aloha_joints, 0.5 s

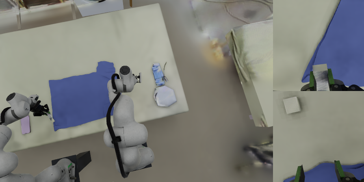R joints 7 21 -13 -120 7 140 87, 581 -375 106, 0 0 -100, -99 11 0, 54. L joints 23 21 -16 -122 -1 121 -14, 472 354 83, -34 -16 -93, 41 -91 1, 22. Camera 257 -378 1449, 17 -4 -98, -22 -98 0
[0.409, 0.363, -0.271, -2.130, -0.020, 2.117, -0.245, 0.25, 0.114, 0.360, -0.227, -2.088, 0.116, 2.437, 1.516, 0.62]

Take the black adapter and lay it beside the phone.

[0.478, 0.471, -0.188, -2.043, 0.217, 2.121, 0.145, 0.10, -0.031, 0.544, -0.241, -1.881, 0.178, 2.396, 1.354, 0.61]
